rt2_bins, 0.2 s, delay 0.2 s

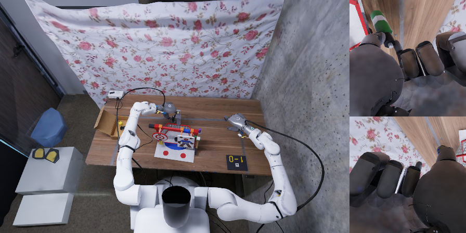R 519 -345 320, 41 13 -90, -86 -27 -43, 41, tips -43 -135 237, -42 -186 237, -13 -139 139, 5 -144 129, 24 -149 124. L 671 35 166, 9 -10 -99, 69 -71 14, 18, tips -53 154 222, -53 181 223, -25 148 130, -6 152 122, 13 163 111. Camera -184 -19 1426, 56 3 -82, 3 -100 -1

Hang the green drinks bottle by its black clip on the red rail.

0 128 128 128 128 128 128 135 128 128 128 128 128 128 128 128 128 128 128 128 128 128 128 122 128 126 127 128 126 255 128 128 128 128 128 128 128 128 128 128 128 128 128 128 128
